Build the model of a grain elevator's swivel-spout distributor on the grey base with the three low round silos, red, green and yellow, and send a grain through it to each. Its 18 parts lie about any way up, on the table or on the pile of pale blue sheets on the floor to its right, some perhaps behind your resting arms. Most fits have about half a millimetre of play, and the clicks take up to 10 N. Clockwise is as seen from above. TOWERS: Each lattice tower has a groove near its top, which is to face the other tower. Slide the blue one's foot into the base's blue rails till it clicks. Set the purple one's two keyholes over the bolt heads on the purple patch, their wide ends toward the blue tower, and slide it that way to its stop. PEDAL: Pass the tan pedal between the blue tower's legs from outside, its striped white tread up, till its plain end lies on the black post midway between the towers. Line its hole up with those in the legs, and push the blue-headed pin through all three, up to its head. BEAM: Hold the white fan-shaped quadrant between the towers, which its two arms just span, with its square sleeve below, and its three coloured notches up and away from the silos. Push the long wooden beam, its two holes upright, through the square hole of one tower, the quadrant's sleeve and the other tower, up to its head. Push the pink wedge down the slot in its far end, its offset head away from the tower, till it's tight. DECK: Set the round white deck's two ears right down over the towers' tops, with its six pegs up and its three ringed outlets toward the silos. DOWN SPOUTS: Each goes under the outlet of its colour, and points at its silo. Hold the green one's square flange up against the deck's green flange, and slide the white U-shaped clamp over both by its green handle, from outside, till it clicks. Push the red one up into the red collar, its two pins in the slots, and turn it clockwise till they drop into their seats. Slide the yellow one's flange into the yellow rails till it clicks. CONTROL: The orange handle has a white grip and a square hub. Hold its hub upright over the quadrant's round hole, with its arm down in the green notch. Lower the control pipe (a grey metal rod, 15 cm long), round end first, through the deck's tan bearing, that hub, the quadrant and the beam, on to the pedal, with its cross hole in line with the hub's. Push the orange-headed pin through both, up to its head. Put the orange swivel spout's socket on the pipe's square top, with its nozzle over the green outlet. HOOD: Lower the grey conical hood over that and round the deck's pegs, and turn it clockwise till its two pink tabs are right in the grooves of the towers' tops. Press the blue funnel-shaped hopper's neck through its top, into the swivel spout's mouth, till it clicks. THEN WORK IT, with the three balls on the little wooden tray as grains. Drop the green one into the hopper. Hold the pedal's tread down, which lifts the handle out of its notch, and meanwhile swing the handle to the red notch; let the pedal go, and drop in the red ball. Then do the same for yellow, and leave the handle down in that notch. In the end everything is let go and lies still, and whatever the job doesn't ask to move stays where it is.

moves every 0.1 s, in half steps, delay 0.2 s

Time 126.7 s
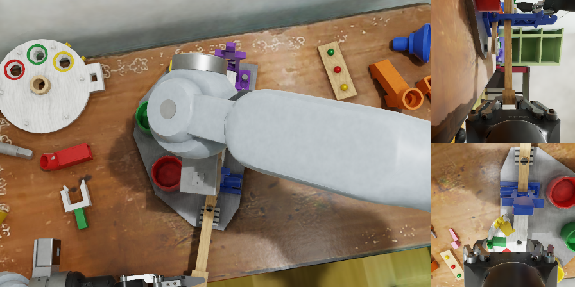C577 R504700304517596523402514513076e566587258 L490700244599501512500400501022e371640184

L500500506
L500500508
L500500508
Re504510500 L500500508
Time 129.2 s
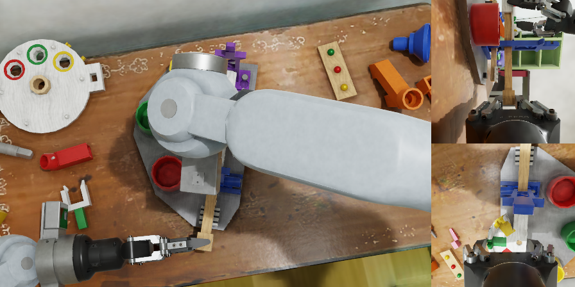C577 R504700304517596523402514513075e567589258 L492700258599501512501400501022e374638198

hold
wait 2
L500502500500500500515
L500502500500500500515
L500500500500500500513
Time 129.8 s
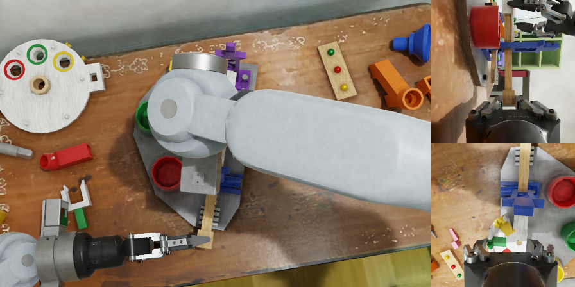C577 R504700304517596523402514513075e567589258 L492701259599501512500400501022e374638199

hold
hold
hold
hold
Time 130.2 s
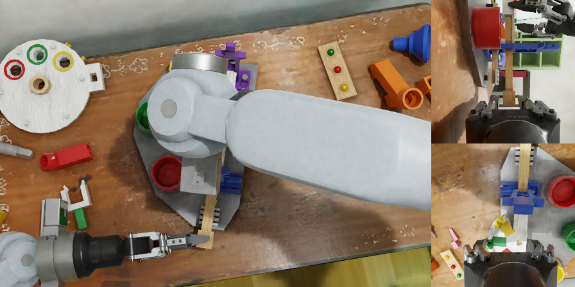C577 R504700304517596523402514513075e567589258 L492701259599501512501400501035e374638199

L501498488
L499500480
L497502476
L497502480500498502500
L499502484
L499502484500496502500e490484498
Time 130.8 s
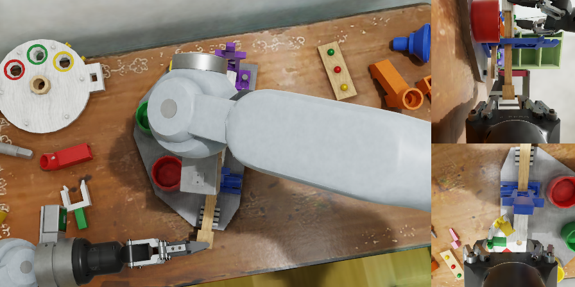C577 R504700304517596523402514513075e567589258 L492700256599501513501400501035e373637198

L499502486500496504500e490482498
L497502488499486512500
L498498496499476518500
L499494488497472520500
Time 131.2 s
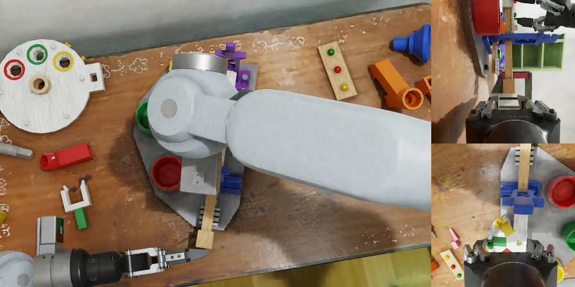C577 R504700304517596523402514513075e567589258 L491701254598504517504400500035e371634196

L504490490499472520500
L505490488499474520500
L506490490499474518500
L506490490498484510500
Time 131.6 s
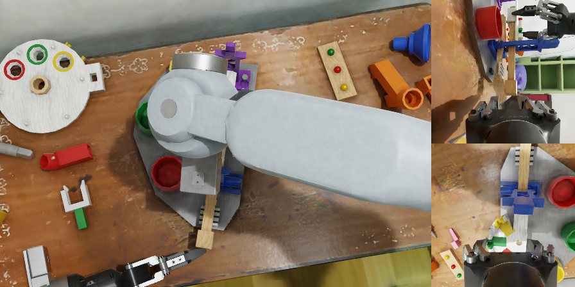C577 R504700304517596523402514513075e567589258 L490702255591520537520402504035e366627188

L506492490
L500500496
hold
L500502498500500500465
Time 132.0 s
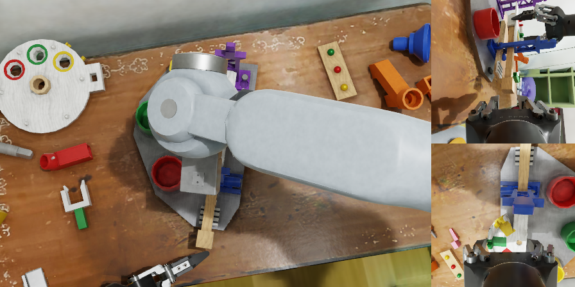C577 R504700304517596523402514513075e567589258 L491700253586525545525403506035e364624185

L500502498500500500465
L500502500500500500475
L500502500500500500495
hold
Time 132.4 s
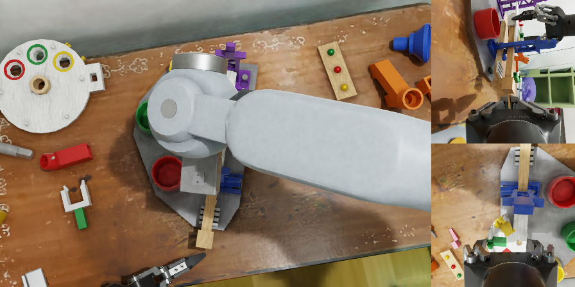C577 R504700304517596523402514513075e567589258 L490701253586525545525403506003e364624185

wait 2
L500500502
L500500506
L500500508
L501500512
L501500512
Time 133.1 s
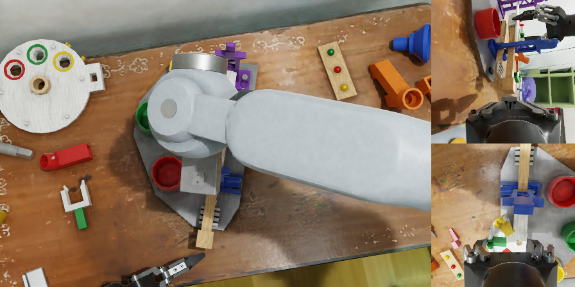C577 R504700304517596523402514513075e567589258 L491701254586525545525403506000e364624186

L501500512
L501500518
L501500522
L501498526
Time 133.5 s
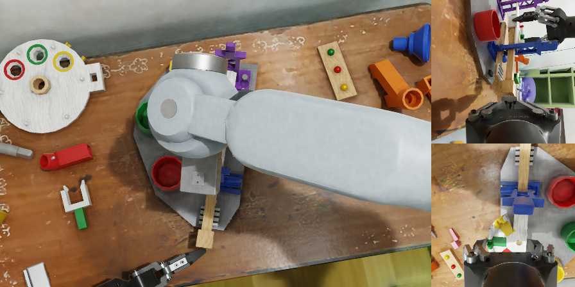C577 R504700304517596523402514513075e567589258 L491701255586525545525403506000e365625186

L501498524
L501498526
L501500524
L501500524
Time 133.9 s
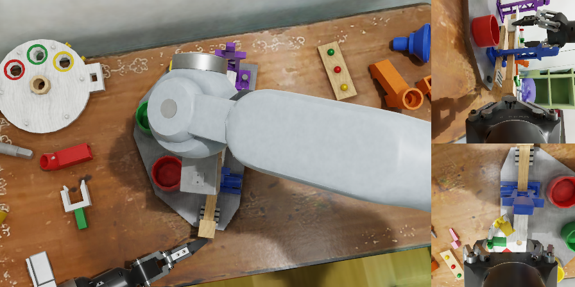C577 R504700304517596523402514513075e567589258 L491701259586525545525403506000e365626188

L501500524
L501498526
L501498524
L501498516
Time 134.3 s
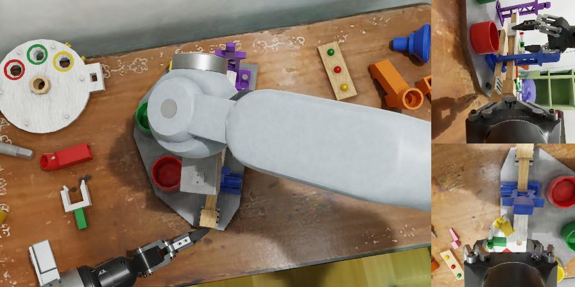C577 R504700304517596523402514513075e567589258 L492701263586525545525403507000e366627189

L501500512
L500500510
L498500510
L498498510
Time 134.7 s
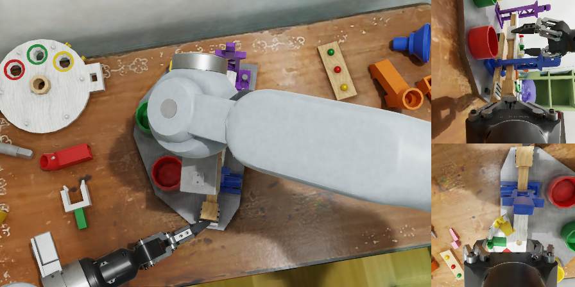C577 R504700304517596523402514513075e567589258 L492701266586525545525403506000e367628191

L500498510
L501498512
L500500510
L501500512
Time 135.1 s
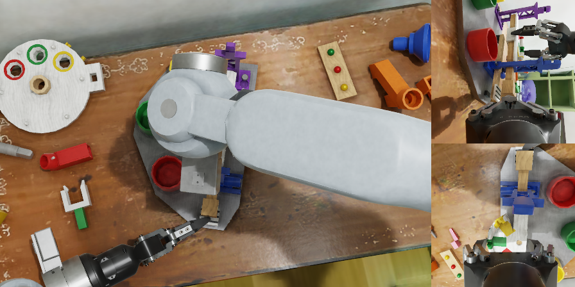C577 R504700304517596523402514513075e567589258 L493701267586525545525403506000e367629191

L500500508
L498498506
hold
hold
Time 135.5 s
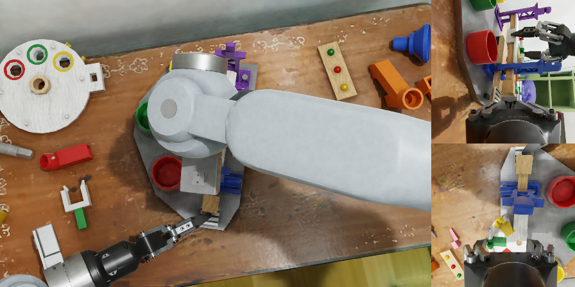C577 R504700304517596523402514513075e567589258 L493701268586525545525403506000e367629192

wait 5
L500500504
L500500508
L502500510
L502500510
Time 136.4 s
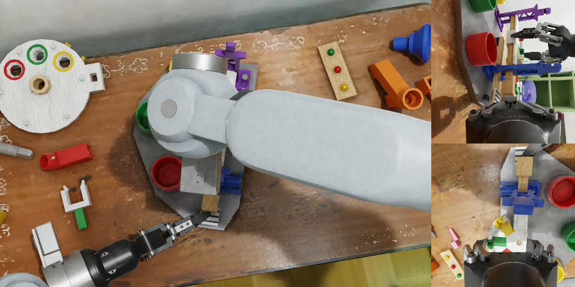C577 R504700304517596523402514513075e567589258 L492701269586526545525403506000e367629192

L502500506
hold
hold
hold
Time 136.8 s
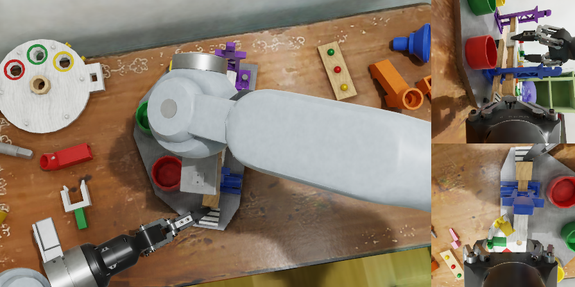C577 R504700304517596523402514513075e567589258 L492701271585526545525404506000e368629193

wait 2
R500502500500500500515
R500502500500500500515
R500500500500500500513
hold
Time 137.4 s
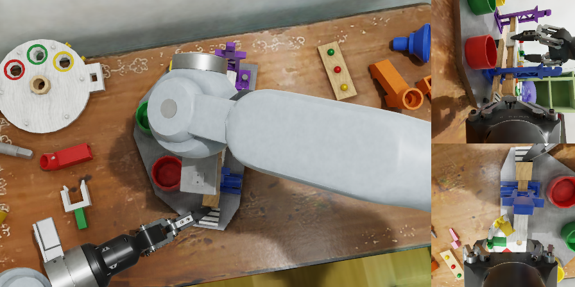C577 R504700304517596523402514513080e567589258 L493701271586525545525403506000e368630193

hold
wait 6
R496472492
R489444486
R494422500495508512460
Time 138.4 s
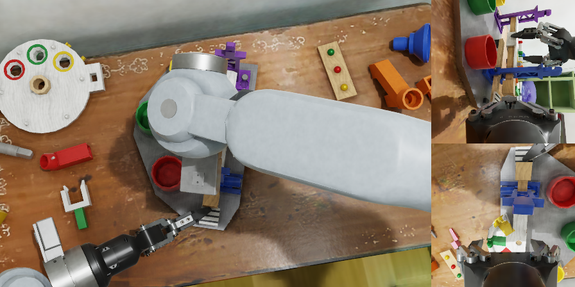C577 R504700304517596522402515513089e568588258 L493701271586525545525403506000e368630193

R503418514489518525460
R532422541487524529460
R545428554487524529460
R551452564489526527460
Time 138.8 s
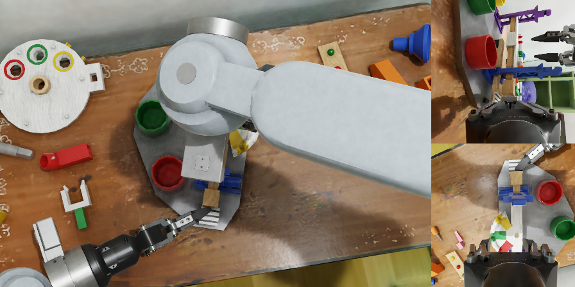C577 R503687303508599515402505520054e574583255 L493701271586525545525403506000e368630193

R547470568491524526464
R534486550493516518480
R529508553493518518495e508514498
R517526557491520522500e498528504
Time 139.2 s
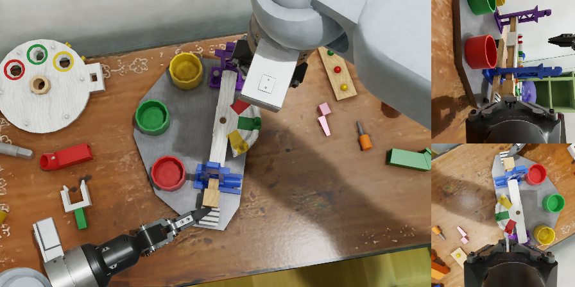C577 R512678314492599506407490534003e585584252 L493701271586525545525403506000e368630193

R525530553493518516500
R508542542495514514500
R488552541495514514500
R484566539493516514500
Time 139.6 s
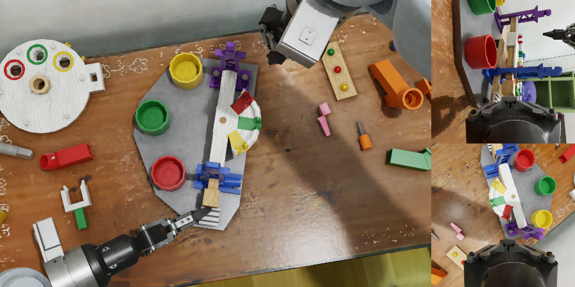C577 R515682323479598503413480545000e585589252 L493701271586525545525403506000e368630193

R491544526494510510500
R489544521496508508500
R477552525498510510500
R471564519496510508500
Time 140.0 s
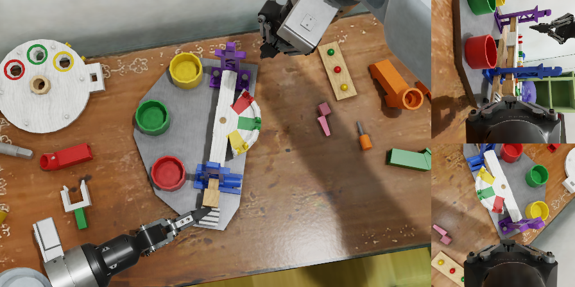C577 R513691330471596502419475552000e580597254 L493701271586525545525403506000e368630193

R483548513496506506500e472550505
R483538511498504506500e478544503
R483534511498506506500
R482534507498504504500
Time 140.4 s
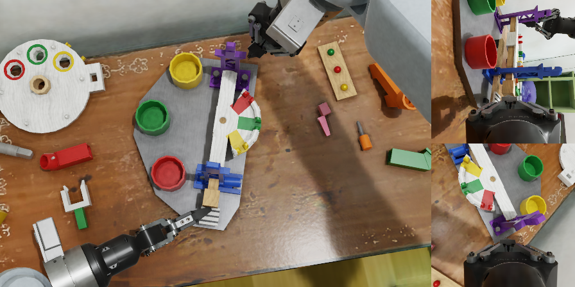C577 R508701333466594502423471557000e574605256 L493701271586525545525403506000e368630193

R486528507
R490522506498504502500
R492518506
R492516504
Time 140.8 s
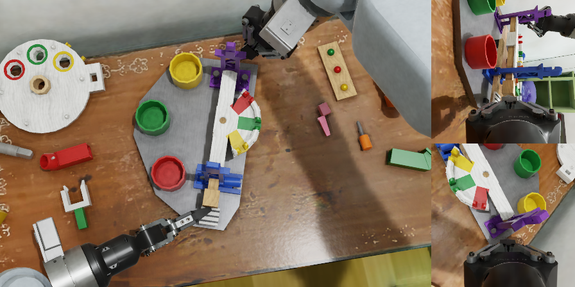C577 R505707335464593502425470559000e570609256 L493701271586525545525403506000e368630193

R492514504500502502500
R492514504e494520498
R494516504
R492510500498502504500
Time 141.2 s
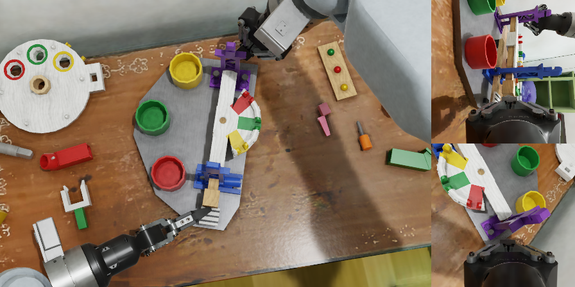C577 R504709336463593502426469560000e568612256 L493701271586525545525403506000e368630193

R498504500
hold
hold
hold
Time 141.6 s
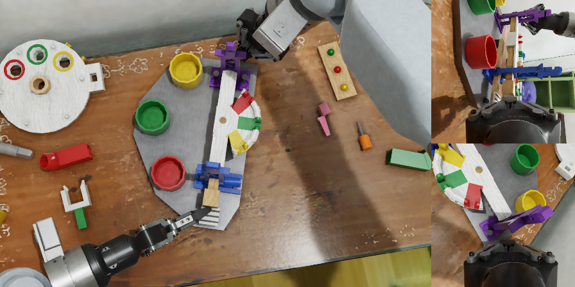C577 R503711336462593502427469560000e567614256 L493701271586525545525403506000e368630193

R502504496
R502508490
R501510486
R501512486
R501508488
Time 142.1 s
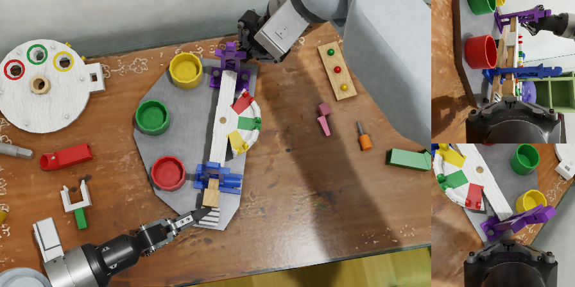C577 R503711335461592502427468561000e568614256 L493701271586525545525403506000e368630193

R499506488
R500504490
R500502490
R500502494
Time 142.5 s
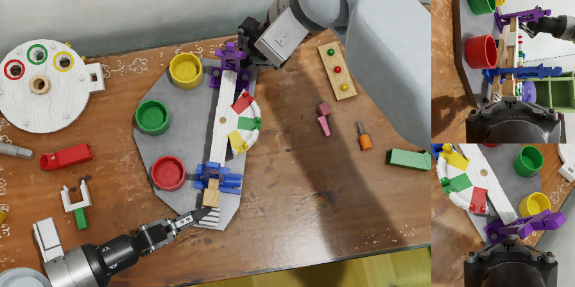C577 R503712333461592502427468561000e570615255 L493701271586525545525403506000e368630193

R500502496
hold
hold
hold
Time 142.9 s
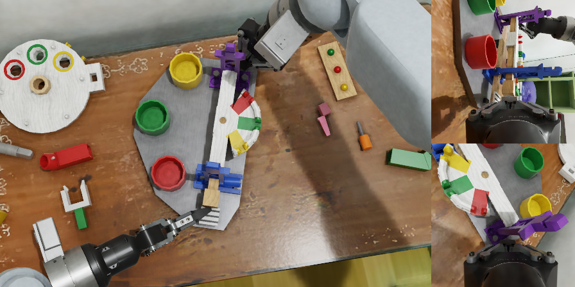C577 R503713333461592502427468561000e571614255 L493701271586525545525403506000e368630193

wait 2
L502500504
L502500508
L501498514
L499498516
L499500512
L498500510
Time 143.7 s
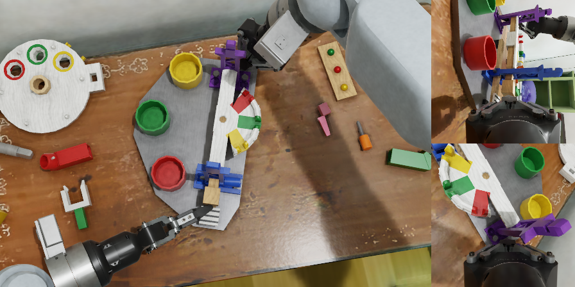C577 R503713333462592502427468561000e571614255 L493701272586525545525403506000e368630193

L499500512
L498500510
L498500508
L498500510
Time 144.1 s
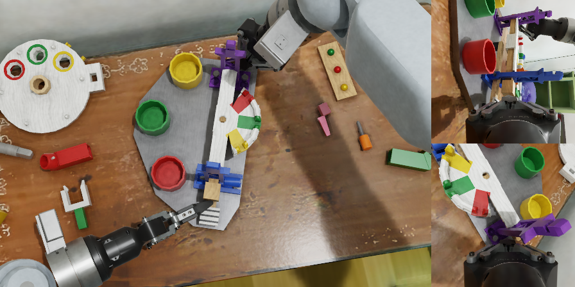C577 R503713333462592502427468561000e571614255 L493701273586525545525403506000e369631194

L498498510
L497498512
L497498512
L497498512
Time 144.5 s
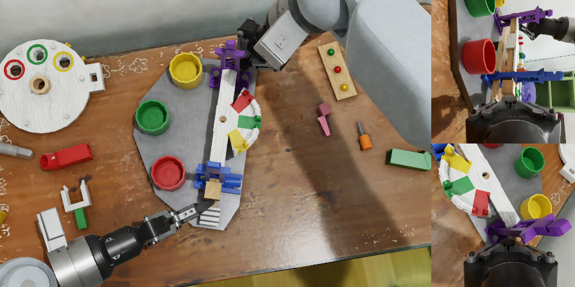C577 R503713333462592502427468561000e571614255 L494701274586525544525403507000e369631194

L495498512
L495498512
L495498512
L495498512
L495498512
L494498510
L494498510
L495498512
L495498512
L494498510
L494498510
L496500504
L500500498500500500500
R504502500
R508502500
R512502499
R516500497
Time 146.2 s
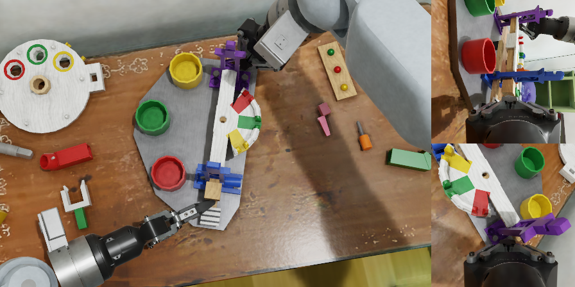C577 R503713332462592502427468561000e571614255 L494701273586525544525403507000e369631195

R514500497
R508502498
R504502500 L498500502
R504500500 L498500504
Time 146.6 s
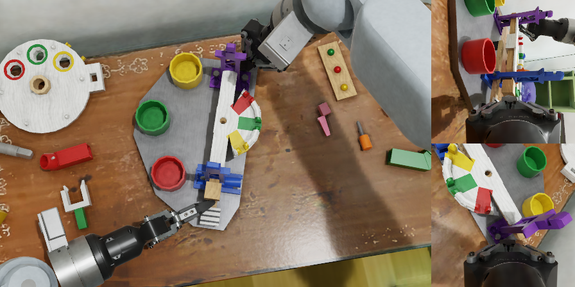C577 R504713332462592502427468561000e572614255 L494701273586525544525403507000e369631195

R504500500 L500500506
R504502500 L500500508
R504502500 L500498508
R504500500 L500500508
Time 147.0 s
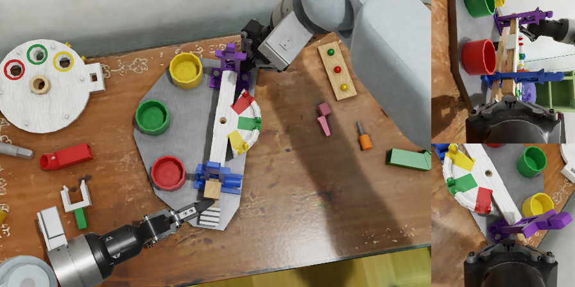C577 R504713332462592502427468561000e572614255 L494701274586526544525403507000e369631195

R504500500 L500500506
R504502500 L500500504
R504502500
R504502500
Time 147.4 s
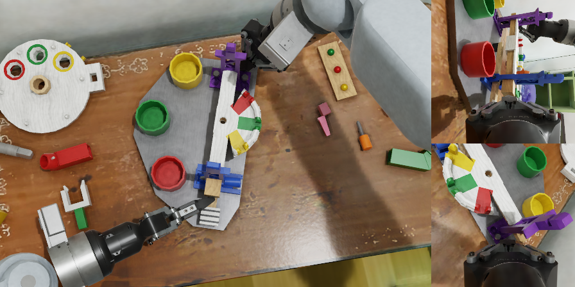C577 R504713332462592502427468561000e572614255 L494701275586525544525403507000e369631195

R504500500
R504500500
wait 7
R506496510 L489490488
R507490522 L479480475
R531474521504494496540 L485484479
R553460515510488494540 L501492486
R555454513510488496532 L506498490
R548452508510486498513 L506498492
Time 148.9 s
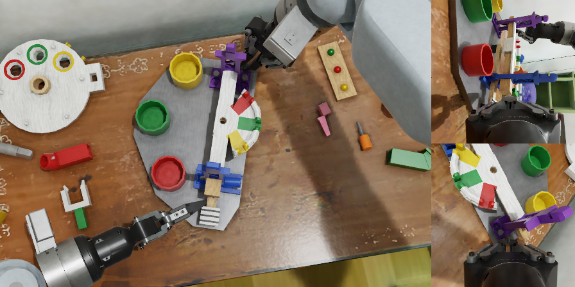C577 R508711333464593500423470557017e572613255 L491698273586526545526404507000e367628193

R552452500512482495500 L504500492
R556450499512482495500 L504500492
R554450495512478493500e553478479 L504500492
R554452491512476493500e555480477 L504500492
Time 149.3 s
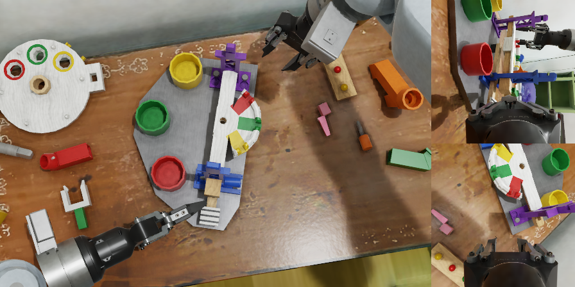C577 R521704332469595502415472545039e581607253 L491698273586526545526404507000e367628193

R538458492510482498500 L504498492
R539460488512480495500 L504500494
R545460480514472493500 L502500496
R529468489510482498500
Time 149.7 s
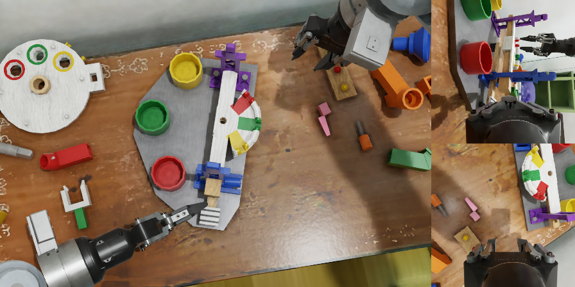C577 R532699329475597503408475529039e590602249 L491698273586525544525403507000e367628193

R539474484510480492500
R543476478514474489500
R545478470513468485500
R533482468513468487500e519442475
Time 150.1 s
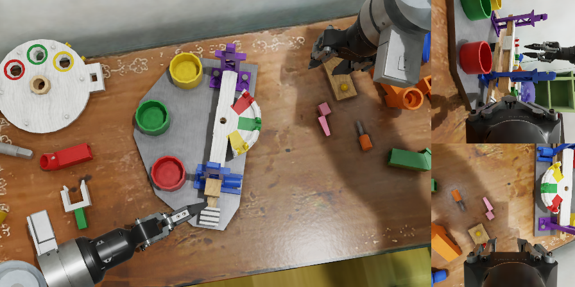C577 R538695324478597507403477512039e594586246 L491698272586525544525403507000e367628193

R518490467514468489500
R504496468514470493500
R491504470514470493500
R483506477512474493500e494470494
